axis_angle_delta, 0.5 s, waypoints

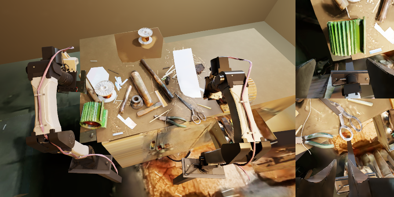R 286 -293 418, 45 -8 -89, -17 -99 0, 19. L 275 358 455, 45 0 -89, 1 -100 1, 87. Camera -149 -11 1064, 54 2 -84, 4 -100 0

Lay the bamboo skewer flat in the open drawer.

right position: 2.5 14.2 -12.3; rotation: 0.07 0.09 -0.99 39.6; gripper: 1.8
